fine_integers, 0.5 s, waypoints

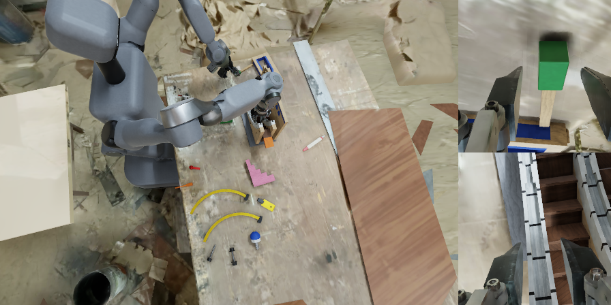R 561 -102 156, 0 -1 -100, 99 14 0, 31. L 496 284 26, 40 24 -88, -51 86 0, 44. Camera 379 -507 1088, 3 26 -96, 100 -8 1
56076,-10163,15551,20586,23661,-61,3055,49579,28442,2599,-7093,25676,1762,4374

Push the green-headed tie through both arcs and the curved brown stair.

56075,-10161,15556,20584,23661,-52,3134,50128,28869,1467,-7056,25655,1778,4334
